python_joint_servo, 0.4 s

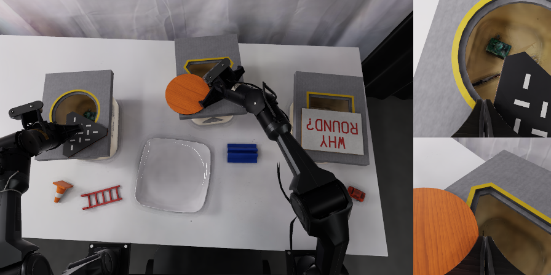R joints 17 127 -105 47 28 -56, 534 19 167, 57 60 -56, 73 -68 1, 0. L joints 19 88 -64 -4 44 4, 352 429 171, 42 16 -89, 35 -94 0, 0. Camera 148 3 859, 29 2 -96, 4 -100 -1
right.servo_j([0.294, 2.221, -1.841, 0.815, 0.480, -0.983])
right.gripper.move(0.000)
left.servo_j([0.335, 1.539, -1.116, -0.070, 0.762, 0.064])
left.gripper.move(0.000)

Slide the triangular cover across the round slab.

left.servo_j([0.252, 1.520, -1.112, -0.021, 0.784, -0.049])
